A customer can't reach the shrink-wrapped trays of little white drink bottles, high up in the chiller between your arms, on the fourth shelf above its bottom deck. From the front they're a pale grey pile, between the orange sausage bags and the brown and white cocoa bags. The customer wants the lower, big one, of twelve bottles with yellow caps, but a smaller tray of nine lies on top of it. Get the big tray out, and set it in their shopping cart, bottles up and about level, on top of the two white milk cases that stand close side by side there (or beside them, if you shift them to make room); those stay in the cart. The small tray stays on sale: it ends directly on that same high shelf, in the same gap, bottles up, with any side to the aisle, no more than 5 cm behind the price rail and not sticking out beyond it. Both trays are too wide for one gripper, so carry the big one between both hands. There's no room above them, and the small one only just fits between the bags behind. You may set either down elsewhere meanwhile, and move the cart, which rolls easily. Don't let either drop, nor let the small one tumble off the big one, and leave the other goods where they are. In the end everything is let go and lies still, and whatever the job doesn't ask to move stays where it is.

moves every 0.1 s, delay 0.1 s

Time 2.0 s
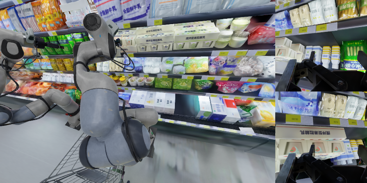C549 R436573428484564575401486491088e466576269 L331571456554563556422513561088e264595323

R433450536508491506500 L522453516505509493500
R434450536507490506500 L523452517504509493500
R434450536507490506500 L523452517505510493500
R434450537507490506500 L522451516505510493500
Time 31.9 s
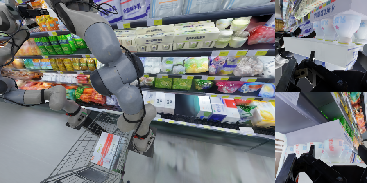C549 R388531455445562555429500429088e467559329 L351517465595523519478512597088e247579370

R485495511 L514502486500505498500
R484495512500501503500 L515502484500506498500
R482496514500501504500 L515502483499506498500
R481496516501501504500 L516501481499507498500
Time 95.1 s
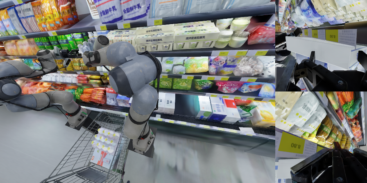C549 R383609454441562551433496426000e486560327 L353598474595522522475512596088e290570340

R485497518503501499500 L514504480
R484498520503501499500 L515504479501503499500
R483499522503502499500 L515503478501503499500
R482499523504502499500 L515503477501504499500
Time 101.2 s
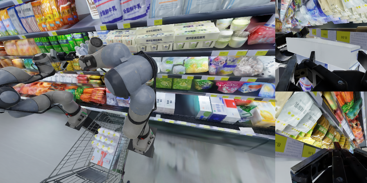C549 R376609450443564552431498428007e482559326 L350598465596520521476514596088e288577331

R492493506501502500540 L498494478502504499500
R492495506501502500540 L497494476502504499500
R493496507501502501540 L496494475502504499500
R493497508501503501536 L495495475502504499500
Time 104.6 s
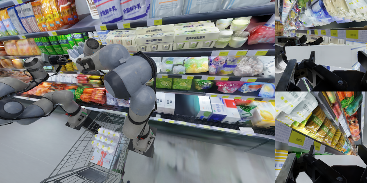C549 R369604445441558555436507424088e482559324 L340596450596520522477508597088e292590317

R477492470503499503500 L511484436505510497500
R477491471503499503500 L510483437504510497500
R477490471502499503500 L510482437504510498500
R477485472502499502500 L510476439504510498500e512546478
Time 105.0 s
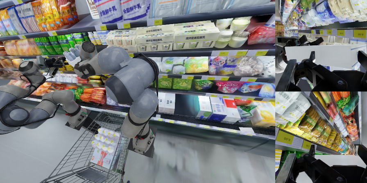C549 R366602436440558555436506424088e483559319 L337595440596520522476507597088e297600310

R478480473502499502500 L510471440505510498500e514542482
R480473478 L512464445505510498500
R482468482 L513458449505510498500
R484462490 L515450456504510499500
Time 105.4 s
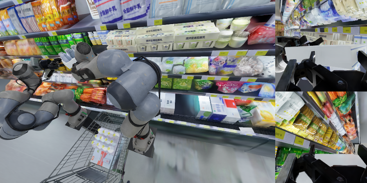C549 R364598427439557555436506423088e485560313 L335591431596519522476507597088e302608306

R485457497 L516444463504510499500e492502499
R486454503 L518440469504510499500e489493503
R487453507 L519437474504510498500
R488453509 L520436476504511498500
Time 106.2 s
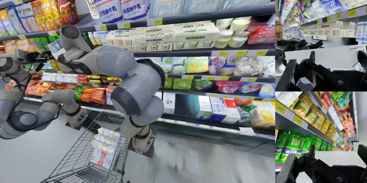C549 R364574422439557555437507423088e488560310 L335570426595520524474506596088e303607307

R487459514 L519432480503512498500
R486459515 L518431481503512498500
R484460516 L518431482503511498500
R483460518 L518431485503511497500e475470518
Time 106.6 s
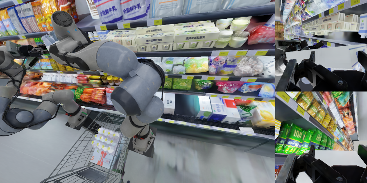C549 R365561421439556556437507423088e488560310 L336557424595520523476506597088e300602309

R481462520 L517431488503510497500e475470520
R482465527 L519434496503510497500
R483469534 L521437503503509497500
R486478543 L525446513503509497500
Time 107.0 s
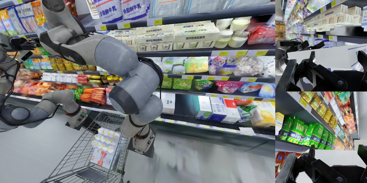C549 R367549421439556556436507424088e486560311 L337546424596521521477506597088e297596313

R488486551 L528454520503508497500
R490496555 L529463524503508497500
R490502555501499500500 L529469525504508496500
R489506554 L530473524505509496500
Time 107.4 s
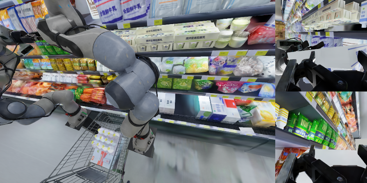C549 R370543430439556556435506424088e483559315 L340540432595522521477507597088e295588318

R489508552 L530475523505509496500
R489508551 L530475522506509496500
R489507551 L531475522506509496500e484476527
R488509548501499500500 L530476520505509496500e484478526
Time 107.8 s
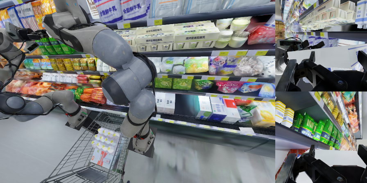C549 R373545440440557556435506424088e480559319 L343541442595522521477508597088e295582324

R487510546500500500500 L530478518503509496500
R484512537498500500500 L527480509502509496500
R482514530496499500500 L525483502501509496500
R481515525496499500500 L523486496500509497500
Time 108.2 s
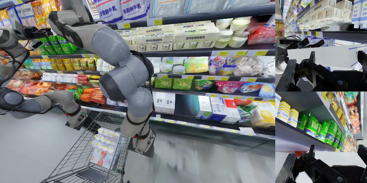C549 R375547447440558555435505424088e477558322 L345542450596521520477510597088e293578329

R481515524496500501500 L522490493499508497500
R483514522496502501500 L520491493498508497500
R486513522496503502500 L518492494498507497500
R488510521496505502500 L516492496498506497500
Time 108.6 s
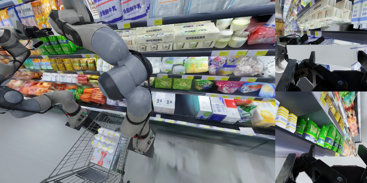C549 R375550448441562552436503423088e476558324 L346542452596521520477512597088e293577330

R490508520497507503500 L513492497499506498500
R491507518497508503500 L511492499500505498500
R491506518498507502500 L510491499500505498500
R493507516498507501500 L508491500500504498500
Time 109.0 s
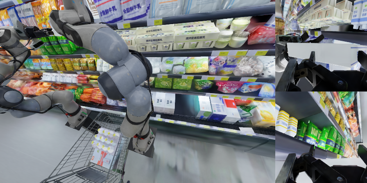C549 R376552448442563551434500425088e476558324 L345542452596521520477513597088e293577330

R495507515499508501500 L506491502501504498500
R494507515499507501500 L506491502501503498500
R493506514499506501500 L506491502501504498500
R493506514500504501500 L507491502501504498500
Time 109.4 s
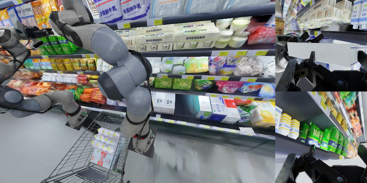C549 R377552448444564553431499428088e476558323 L345542452596521520477513596088e293577330

R493506514500504501500 L507491501501504498500
R493506514500503501500 L507491501501504498500
R493506514500503501500 L507491501501504498500
R493505514500503501500 L507491501501504498500
R493505514500503501500 L507491501501504498500
R493505514500503501500 L507491501501504498500
R494504513501503501460 L509491504501504498500
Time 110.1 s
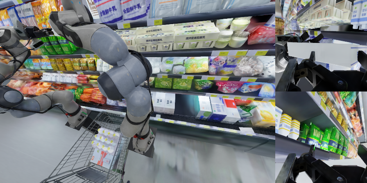C549 R377552448444564553431499428088e476558323 L345542452596521520477513596088e293577330

R494503513501503501460 L511491507501504498500
R495502512501503502460 L514491510501504499500
R495501512502503502460 L518491509502505499500
R495500512502503502460 L521490509502505500500
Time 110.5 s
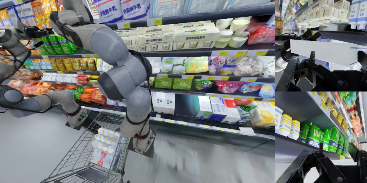C549 R377552448444564553431499428052e476558323 L345542454596521521476514596088e293576331

R495500511502503503460 L523490510503505500500
R494500510503502503464 L525490511503505500500
R493499509503502503480 L526491513503506500500
R492500508503502503492 L526492514503506500500
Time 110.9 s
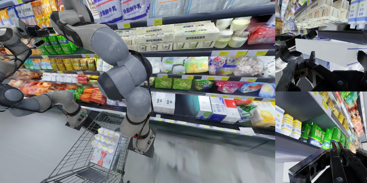C549 R378552449444563554430499429004e476558323 L347542456595521522475513596088e293575332

R492500507503501503500 L526493516503506500500
R491500508503501503500 L526493517503506500500
R490500509503501503500 L526493517503506500500
R490499513503501503500 L525493518503506500500
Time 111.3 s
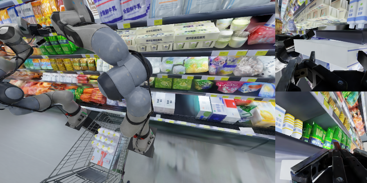C549 R378552450445563554429499429000e476558323 L349542459595522521475513596088e294573335

R490499518503501503500 L523493520503506499500
R490500523503500503500 L522493521503506499500
R490500527502500502500 L520493522503506498500
R489500526502500502500 L518492519503505498500
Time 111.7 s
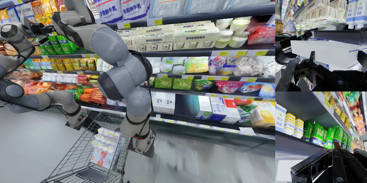C549 R379552451445562555429499430000e476558323 L351542462595523520476513596088e294571338

R487499527502499502500 L516492519503505498500
R486497526503499502500 L515492518503504498500
R486496527503499502500 L515492517503504498500
R486496525503499502500 L515492515503504498500
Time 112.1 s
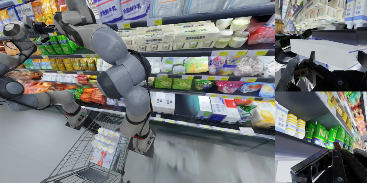C549 R380553454445563555428498430000e475558325 L352542466595523520477513596088e294569341

R487496525503499502500 L515492515503504498500
R487496525502499502500 L516492515503505498500
R487496526 L516492515503505499500
R487496524 L516492513503505499500
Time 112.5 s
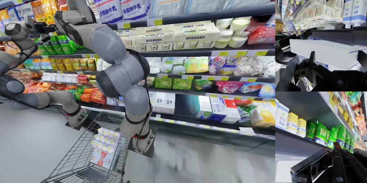C549 R380553457445562555428498430000e473559326 L352542469595523520477513596088e294568343

R487497521 L516491510503505499500
R486497518 L515491507503505498500
R486498516 L515491505503505498500
R486498515 L515491504503505498500
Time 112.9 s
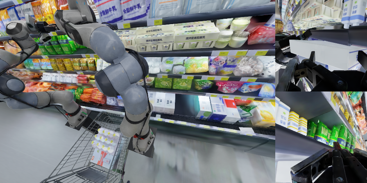C549 R380553458445562556428498431000e472559328 L352543471595523520477513596088e294567345

R486498515 L515491504503505498500
R486498515 L515491504503505498500
R486498515 L515491504503505498500
R486498515 L515491504503505498500
R487497519 L516490507503505498500
R488496522502499501500 L517490510503505498500
R488496523503499501500 L517489511503505498500
R488496522503499501500 L517489511503505498500
R490500516502497501500 L514490508504502498500
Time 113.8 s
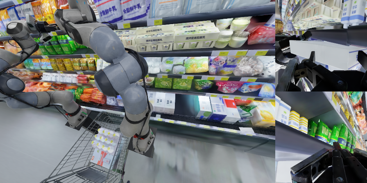C549 R380552460445562556428499431000e472559328 L353543472595523520477514596088e294567345

R493503509501496501500 L511492505504500498500
R496506502500495500500 L506494503504497498500
R500509496499494500500 L502495501504495498500
R504507490499495500500 L494495503503496498500
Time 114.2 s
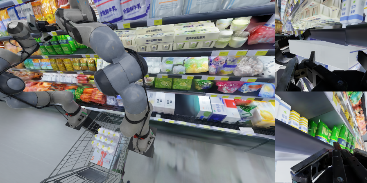C549 R380553460444563555429499429000e471559328 L353542473595523521476513596088e294566346

R508505486500496501500 L486495504503496498500
R515501477500497501500 L480493502502497498500
R519502469 L475492500502498498500
R516501466502502502500 L476492496
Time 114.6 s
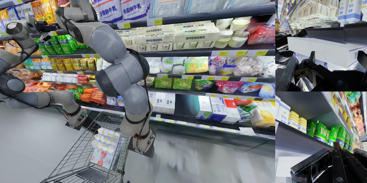C549 R382552457443562554431498428000e474559326 L351542473595523523474512596088e294567345

R513501466504507503500 L479493494
R506499471506512505500 L484495494
R499499475507515506500 L487497495
R496500480508516506500 L489498496
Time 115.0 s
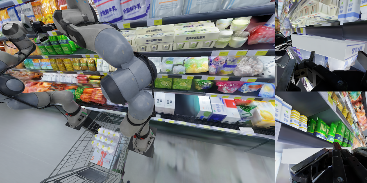C549 R385546448444557561426499433000e480559318 L347540471595521523474512596088e294568343

R496500484508517506500 L490499497
R495501490508517506500 L490500498
R495502494508517506500 L491500498
R494503501508517507500 L492500499
